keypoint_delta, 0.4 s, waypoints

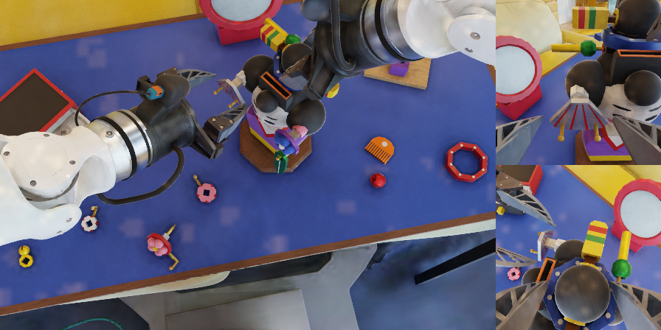R 68 601 359, -49 83 27, 49 1 87, 54. L -35 664 347, 65 44 62, 70 -3 -71, 62. Camera 1036, 0 94 34, 100 0 0

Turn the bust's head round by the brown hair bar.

R507488500497500498503499505 L460485469484511520476520497
